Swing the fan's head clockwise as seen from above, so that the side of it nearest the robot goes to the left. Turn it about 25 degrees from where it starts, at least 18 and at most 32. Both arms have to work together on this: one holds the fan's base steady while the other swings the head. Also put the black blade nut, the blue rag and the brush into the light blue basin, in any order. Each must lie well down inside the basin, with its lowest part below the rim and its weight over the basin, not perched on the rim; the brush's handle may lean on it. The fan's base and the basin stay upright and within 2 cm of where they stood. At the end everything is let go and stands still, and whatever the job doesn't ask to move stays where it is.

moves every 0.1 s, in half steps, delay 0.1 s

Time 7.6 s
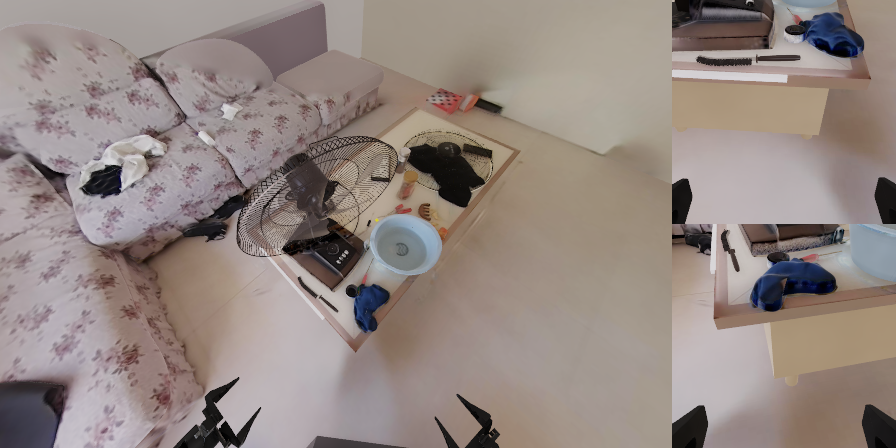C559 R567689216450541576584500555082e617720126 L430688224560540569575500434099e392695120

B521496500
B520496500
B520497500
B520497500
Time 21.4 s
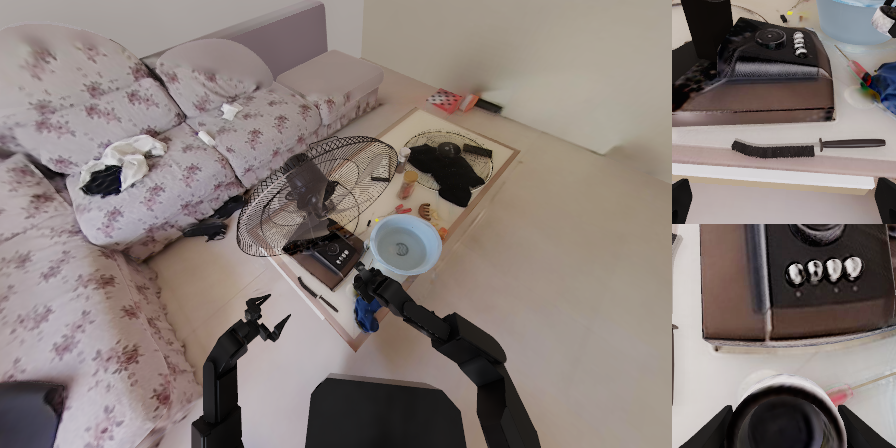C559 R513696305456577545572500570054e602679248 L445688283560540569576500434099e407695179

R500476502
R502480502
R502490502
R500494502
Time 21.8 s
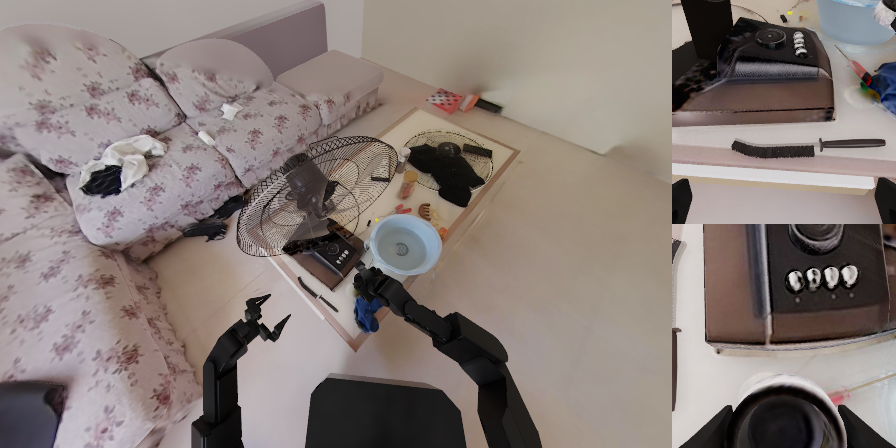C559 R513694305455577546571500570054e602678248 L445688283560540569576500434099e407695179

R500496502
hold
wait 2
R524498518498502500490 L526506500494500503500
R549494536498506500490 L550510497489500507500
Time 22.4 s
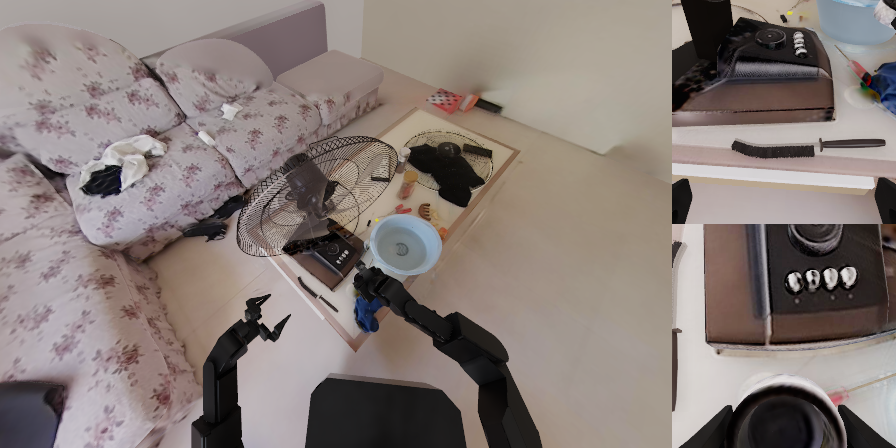C559 R513694305454577545570500571054e603677248 L444689283559541569576499435099e407695179

R548494538500510500490 L550504493495504507500
R554498543498512498490 L552498495499504508500
R554500543498508498490 L556506499493500509500
R571496556498512500490 L576504495491504509500
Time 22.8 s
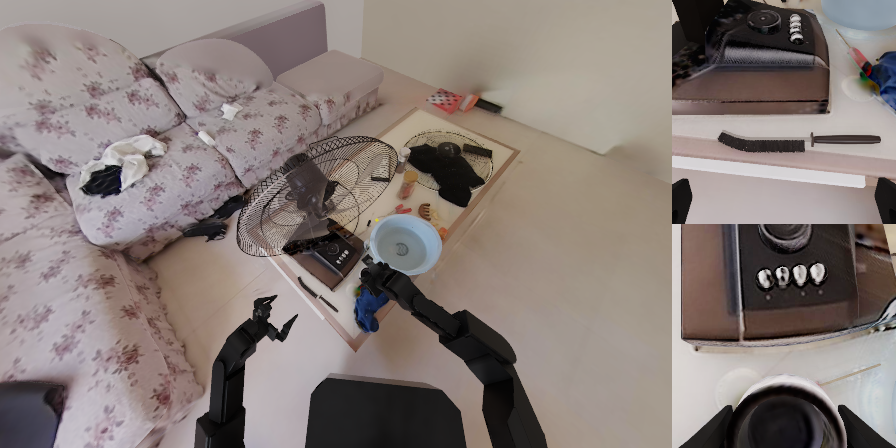C559 R520692310455577546572500570054e607676248 L451691283555550567578499437099e407695181

R560498547498512500490 L556500495496504504500
R556502543496512498490 L560502495496506504500
R554500543496508500490 L564512498491502507500
R571494556498512500490 L582506496491504507500
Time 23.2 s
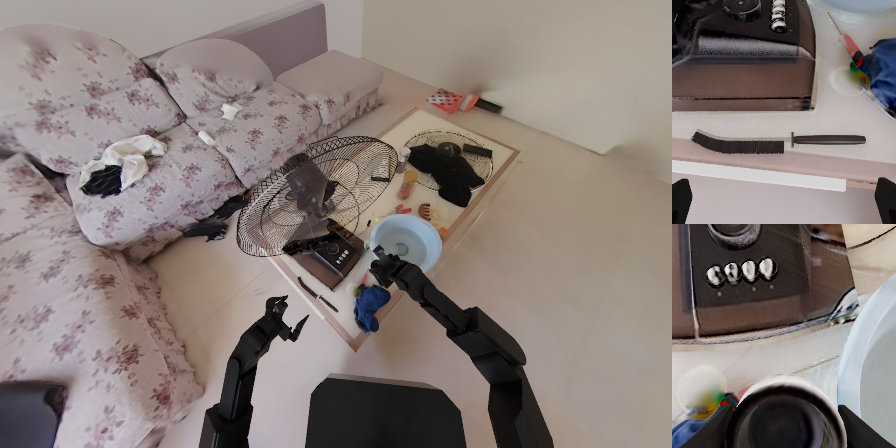C559 R529692316458577547575500567054e611673248 L459692282552557564578499437099e408695185

R563498546498514498490 L562500496494504503500
R558500543498512500490 L562500494496506502500
R556500543498508500490 L564508496491502507500e510498545
R575498553496514498490 L582506496491504507500e514494559
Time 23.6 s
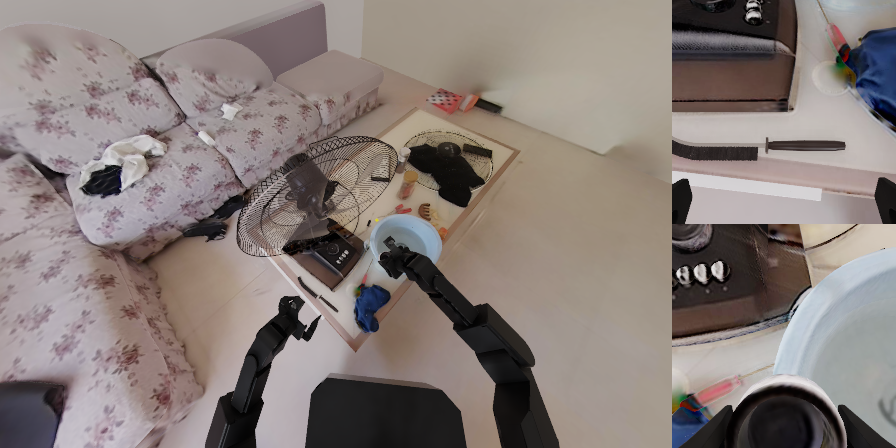C559 R539690324460577549577500564054e614670247 L471694282548565559578498438099e410697193

R564498544496514500490 L560502494495506507500
R558502543496512500490 L558500495494504505500
R558510545498510500490 L566508496491500507500e520494558
R573508555496514500490 L590502494492506505500e523488574
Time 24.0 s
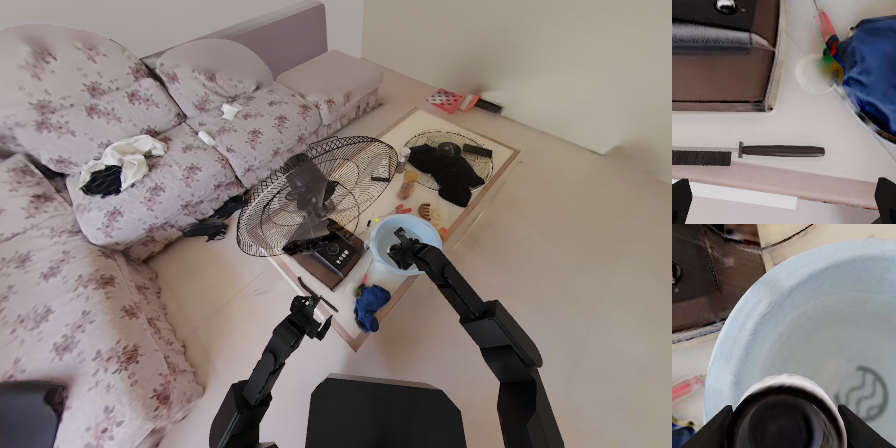C559 R549690332462578551580500560054e616666248 L481697282543573554579498439099e412695202

R560510539496512500490 L558500493497508506500
R548530538496512498490 L558502495494506505500
R536554537496506498490 L568508496489502507500e535492569
R540572542492508497490 L594502495488506505500e544486588
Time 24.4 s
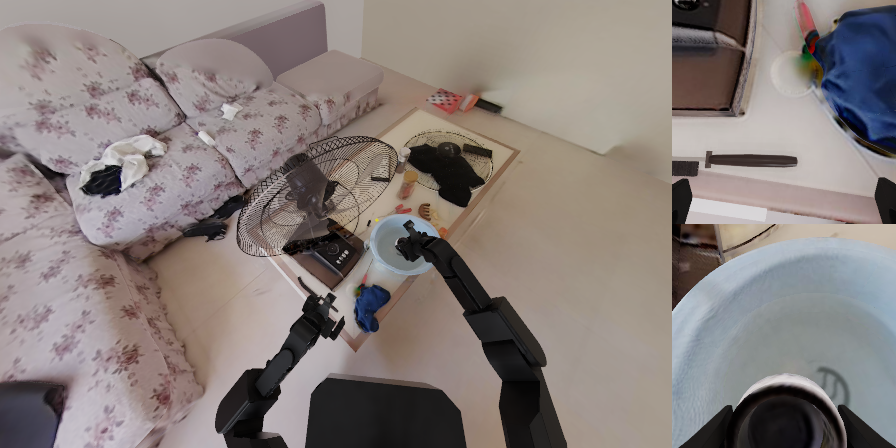C559 R557691338464577552582500557054e617664248 L488698281538578549579500439099e415694211

R524554526491508495490 L558496495495506507500
R506558518493506495490 L558500497496506502500
R493564515497502494490 L558510495491502507500e535484557
R493580511493502493490 L572504497490504505500e541474571
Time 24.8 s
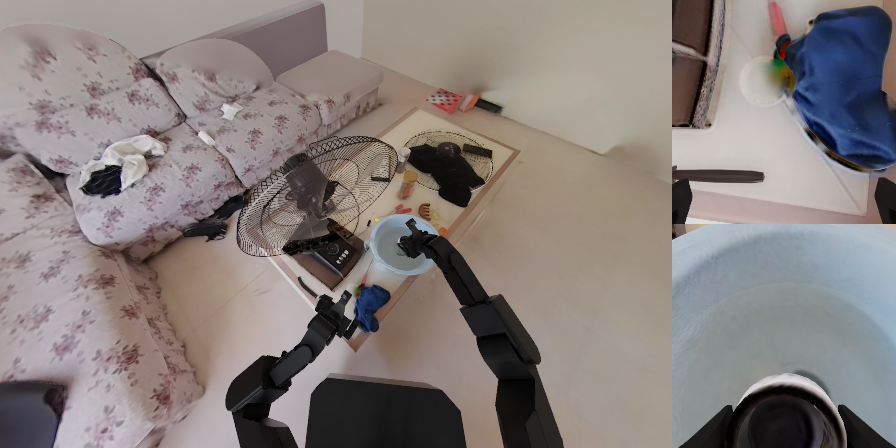C559 R562700345466578552584501554054e613664250 L501700280534584543579499439099e422691224

R495574507491502495490 L556498499495504507500
R500568504491502495490 L546504500494502505500
R502564502493502495490 L542506498494504503500e524472542
R502556500493502495490 L534500501496504502500
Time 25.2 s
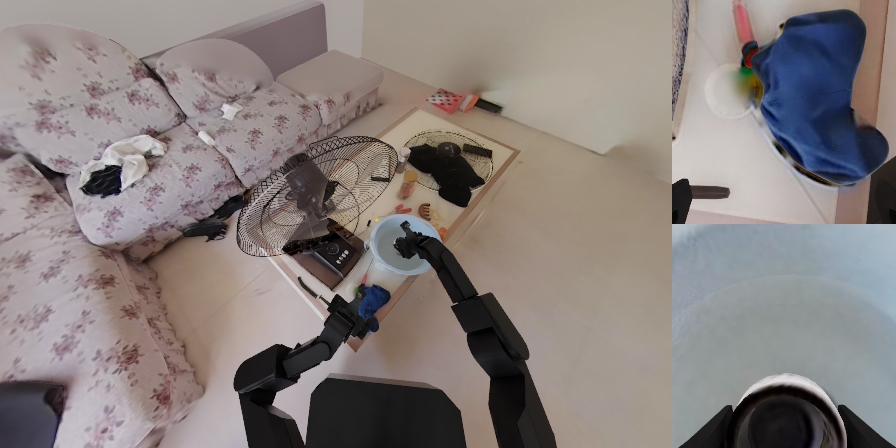C559 R560709347466579551584501555054e607664251 L509701279530587538579499439099e427686233

R500552496493502495490 L526500502498502504500
R500546496493502495490 L528504499e515472529
R498542496496500496490 L528500499498502500500e513464531
R498542496496502496490 L520496500
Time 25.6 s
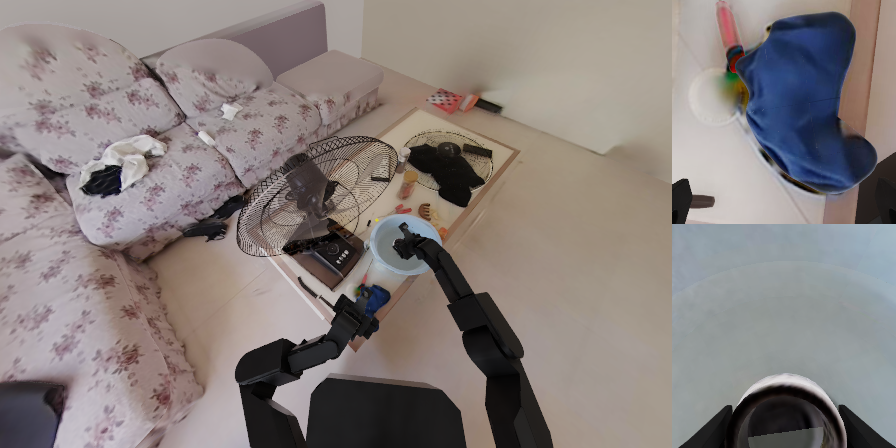C559 R560713348467580550584501554054e604664252 L514702279529589536579499439099e430682238

R500542496493502495490 L516500501498502502500
R497542494493500495490 L518504500496502502500e512468523
R500534496496500496490 L520498502e510468523
R500524496 L509492505
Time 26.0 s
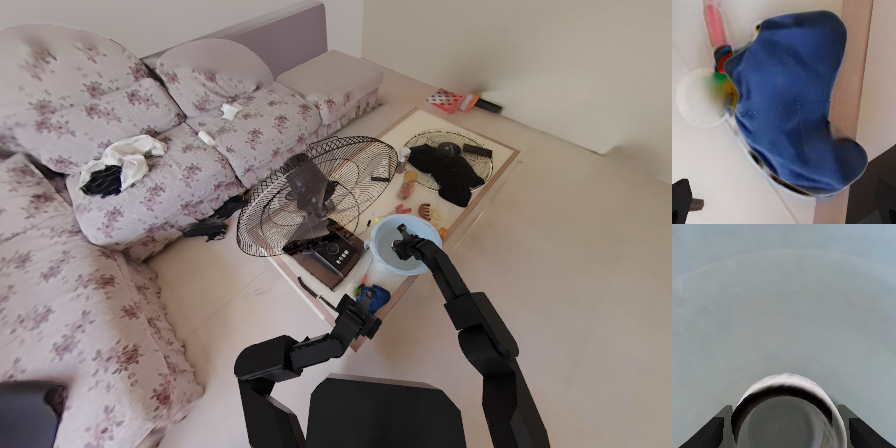C559 R559717348467580550584501554054e602664253 L516702279528590534579499438099e431677241

R504520496496502496490 L504496504
R501520494 L504500502
R500518496 L504500502
R497518494 L504500502
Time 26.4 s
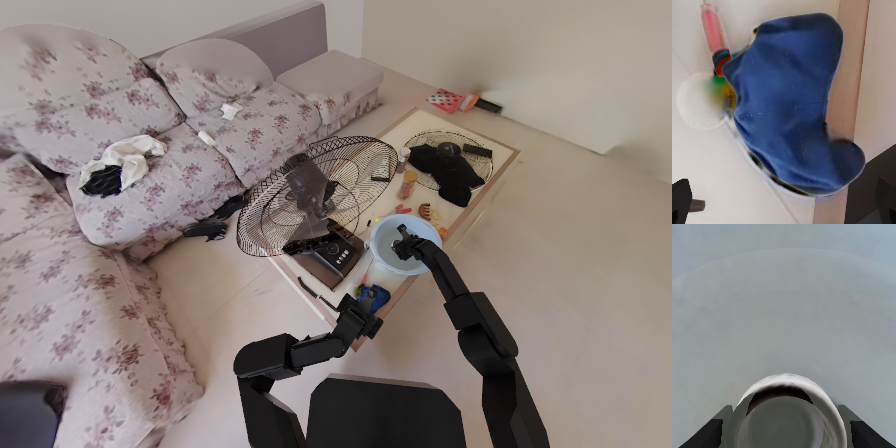C559 R560717349467580550584501554054e601664253 L516702279528590534578499438099e431675243

R500516496
R498512496
R500510498
R500506498 L504500500
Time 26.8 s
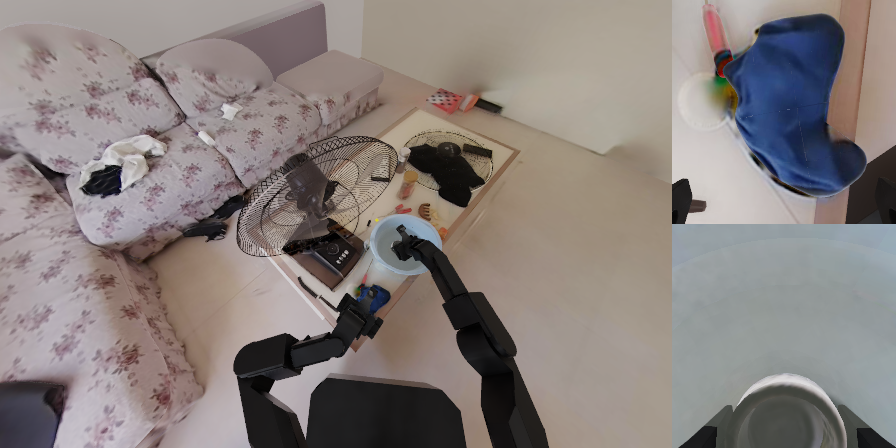C559 R559718348468581549584501554054e601664253 L516702279528590534578499438099e431675243

hold
L504500500
L504498500
hold
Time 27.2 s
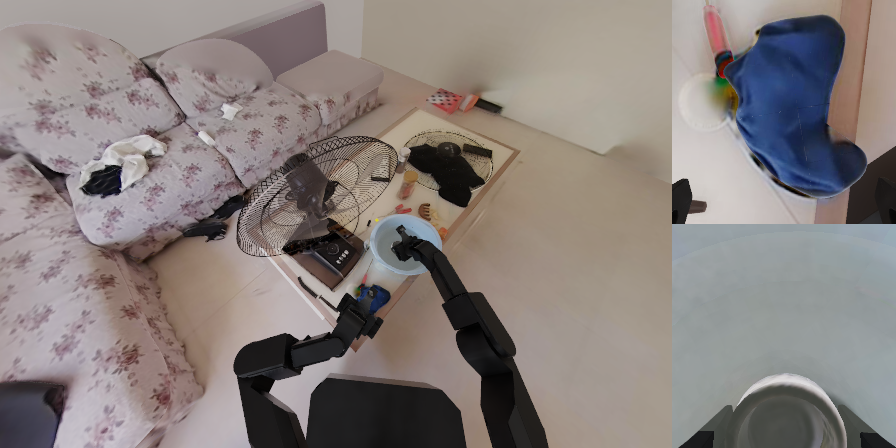C559 R559719348468581549584501554054e600665253 L516702279528590534578500438099e431675243

hold
hold
hold
R500498498502500500515 L507512505494490505500
R500498498502500500515 L513526513491482507500
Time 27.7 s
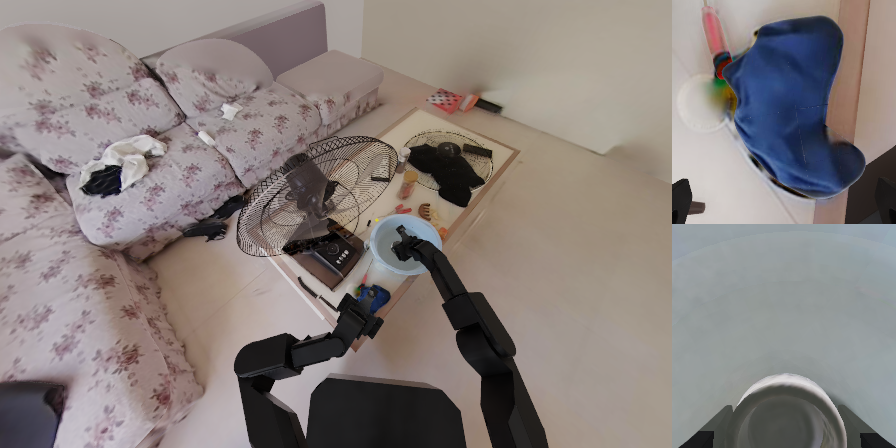C559 R560719348469581549585501553055e600665253 L516702280527590534580499440099e432675244

R498496496500498500511 L528538520487478507500
R500492500 L526542526485472509500e558470547
R504460500504498502500 L520542524487478509500e548460542
R508430499506498503500 L508532523493486511500
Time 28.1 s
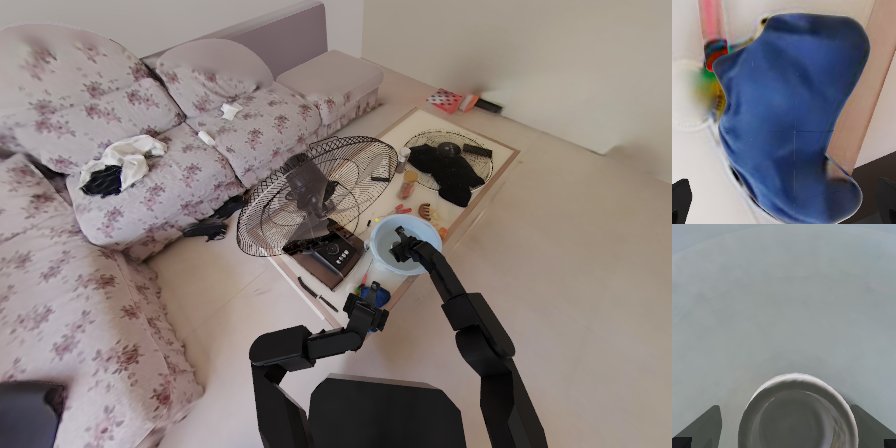C559 R559720347469582547584501554067e601665253 L521710283517594529589498454099e441675250

R506436503509498505500 L501522512494490505500
R508430503509498507500 L500528504496496504500
R506414501509498507500 L500534502e503486506
R508392503511498509500 L498546500e503486506
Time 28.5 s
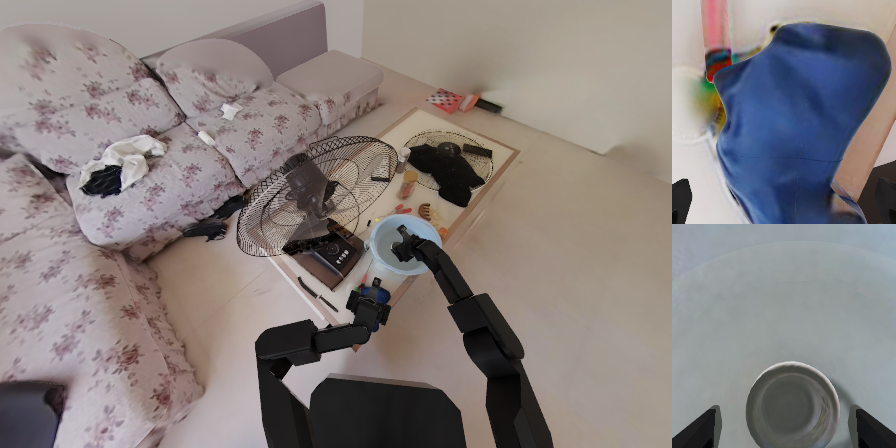C559 R560713345468582548583500556067e606665251 L523714286513595528592499460099e446672253

R509414505509500507500 L492528501
R516424495511500509500 L493512509
R526428478509498509500 L495518507
R540418472511498509500 L496528502e498490502
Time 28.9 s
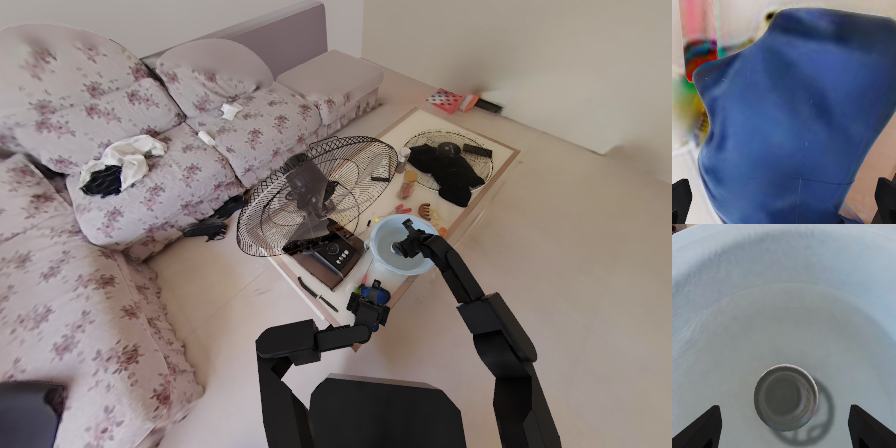C559 R561699345465579551582499557067e612662250 L523720286512595528592500460099e446672253

R526446482509500507500 L496524498e498484504
R523470470507498507494 L490518499
R538484454505498508494 L493506509
R553482445507498507494e572542449 L495514507
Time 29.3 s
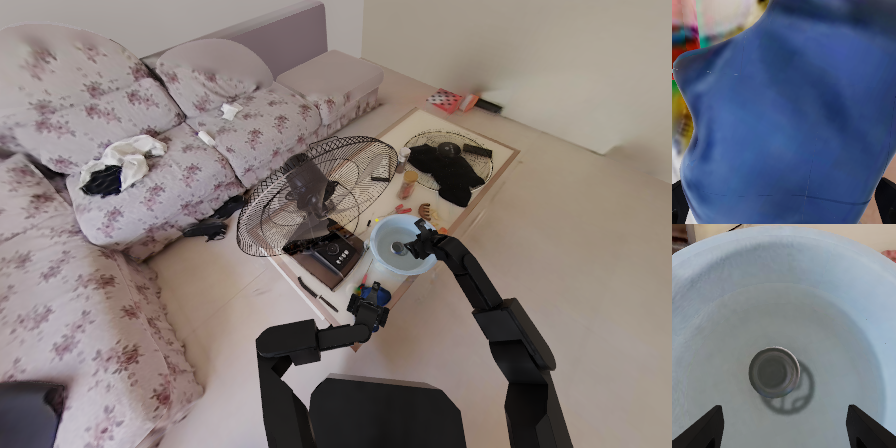C559 R567692340463576554582499557063e623664246 L523725285512596527591500459099e447671254

R549478466505502506500e551528463 L494514503
R539476466507500505493 L494510499e498488502
R542480456508500505494 L496508496e498486502
R553484443509500505500 L494502497
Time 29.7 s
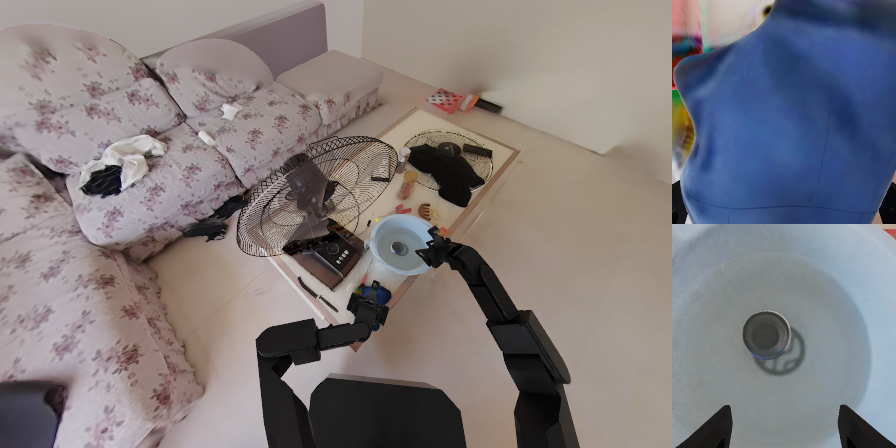C559 R576691332461574555582500558054e633669238 L523726286513595528592499460099e447671254

R549488460 L494498501
R541480462505500506494 L494498501
R540476454507498507494 L494498501
R553484443507500505500 L496498500
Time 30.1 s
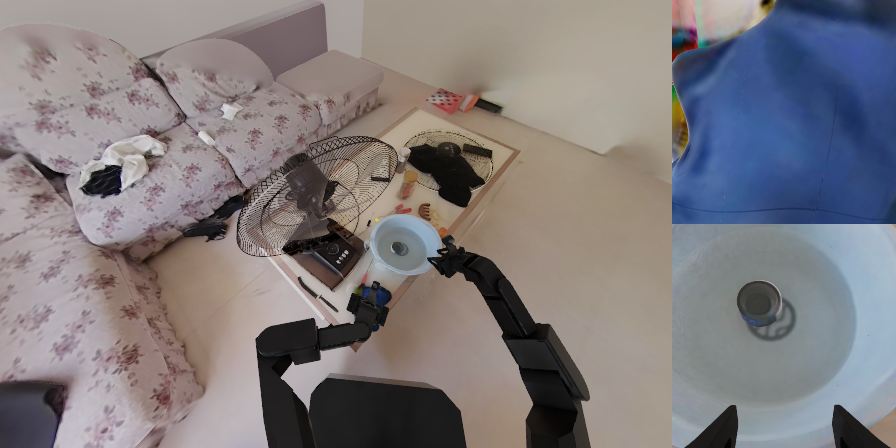C559 R585690324460572557582500558048e642672230 L523727286512595527592500460099e447671254

R549488462504502504500 L496498502
R541482462506500503494 L496498502500500500494
R540478456507500505494 L496500500500500500494
R546484450506500503500 L496500500500500500488
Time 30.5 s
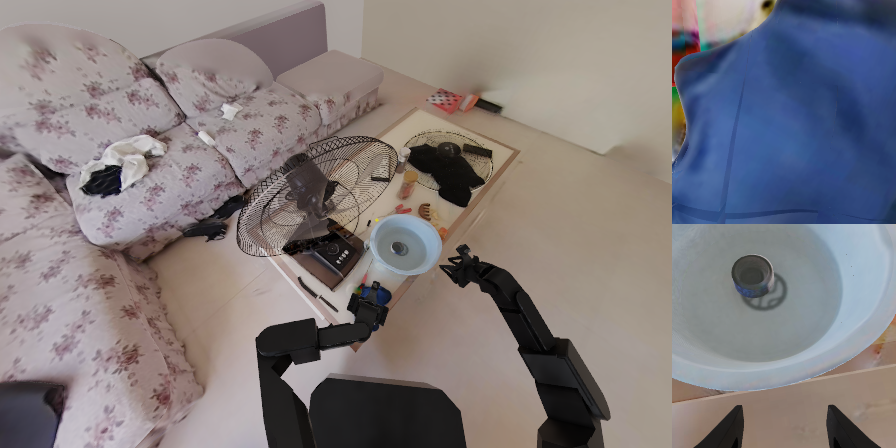C559 R593691317460571558582500557044e649674222 L523727286512595527592500460097e447670254

R549484459504502504500e535508447 L496502500498498500488e498488502
R533480467504500504500e525508460 L496502500498498500488e498488502
R522482472505500506500 L494506497500500502488
R522484476504500504500 L495512494498500500488
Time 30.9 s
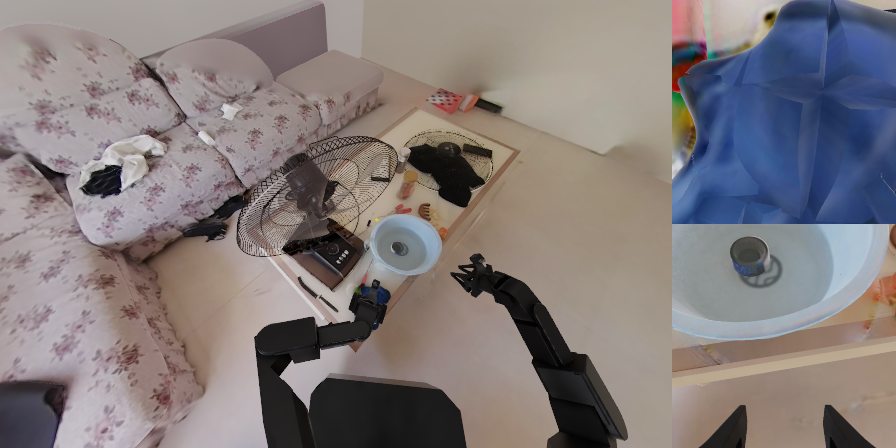C559 R600690310458569559582500557040e655675213 L523725287513595528592499460083e447668255

R524484480 L495512492496500500488
R519484484 L497508494498500500488
R515484485 L504496502502500500488
R515484485504502504500 L502494502502500500488
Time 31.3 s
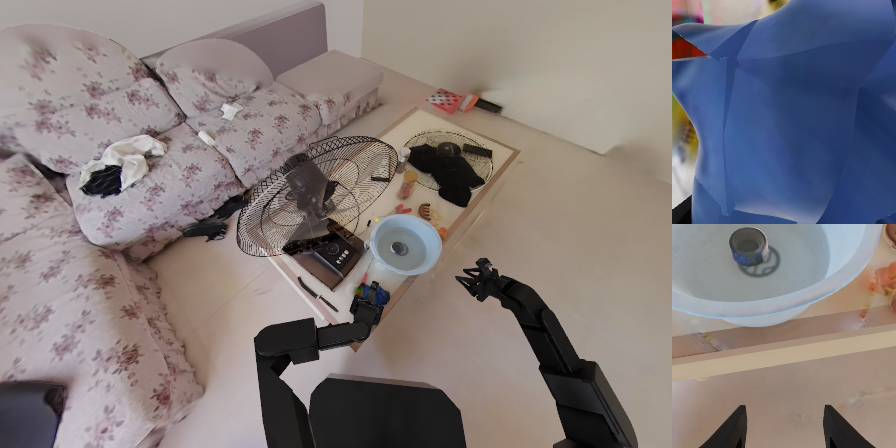C559 R604690306458569559582500557040e658675209 L522727286512596527592500460066e447669254

R515484485504502504500 L504494502500500500488
R515486485 L502498500500500500488
R509484489 L504496502500500500488
R505482493 L504496500500502500488
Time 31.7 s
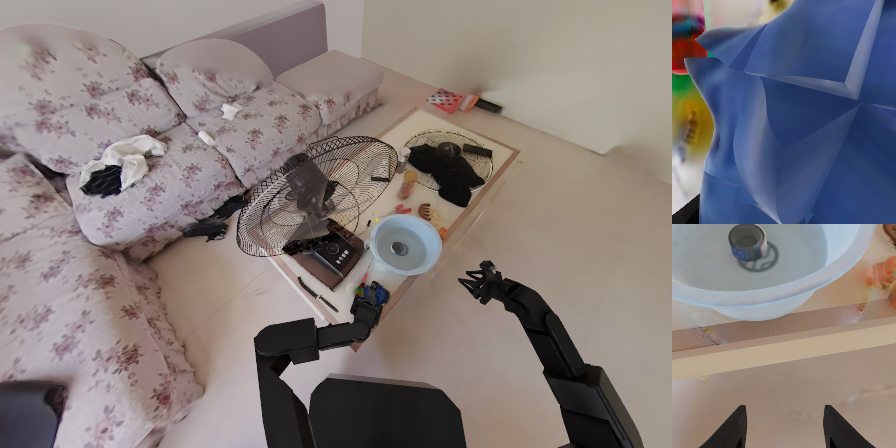C559 R606691304458568560582501557040e659675207 L522727286512596527592500460061e447669254

R503484494 L504496502500502498494
R503484494 L504496502500500498494
R504484496 L502498502500500500494
R504488498 L502498500500500500504
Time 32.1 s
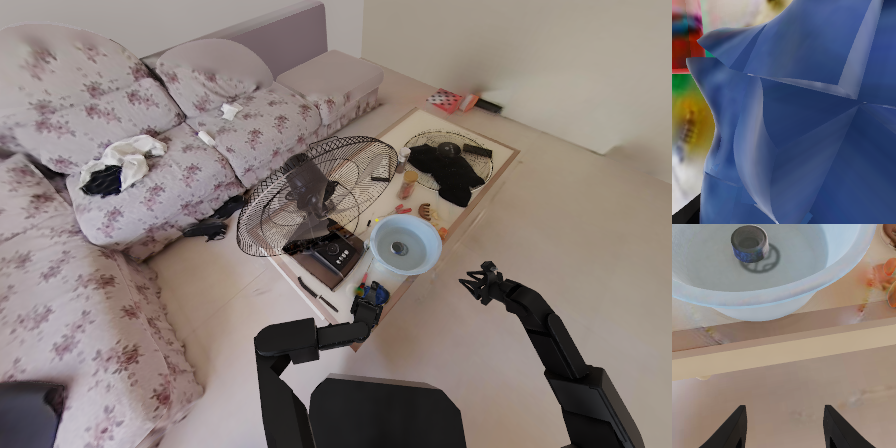C559 R606689304457568560582501557040e659675206 L522727286512596527592500460061e447669254

R502494498
R502496498 L500496502
L500498502
hold
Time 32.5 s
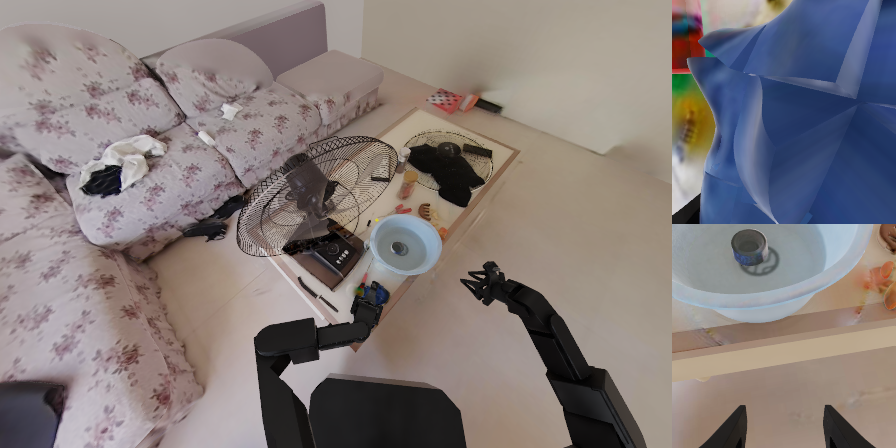C559 R606688303457567561582500557040e660675206 L522727286512596527592500460061e447668255

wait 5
L502470504504506498500
L505442508508512495500
L507406513511518493500
L501392514513522491500
